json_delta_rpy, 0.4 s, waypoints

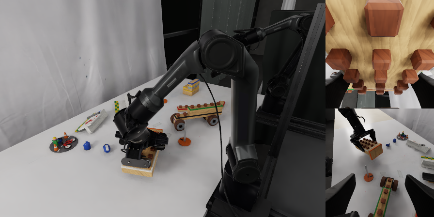R 251 -34 251, 29 86 -43, 93 -35 -7, 81. L 304 302 80, 29 -59 -75, 92 40 3, 95. Camera -47 715 497, 50 -73 -47, -83 -56 0

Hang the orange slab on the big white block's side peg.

{"right": {"position": {"x": -5.5, "y": -2.8, "z": -3.8}, "rotation": {"roll": -0.1, "pitch": -0.1, "yaw": -0.1}, "grip": 0.82}, "left": {"position": {"x": -6.0, "y": -0.3, "z": -12.1}, "rotation": {"roll": -0.7, "pitch": 1.3, "yaw": -0.2}, "grip": 0.55}}
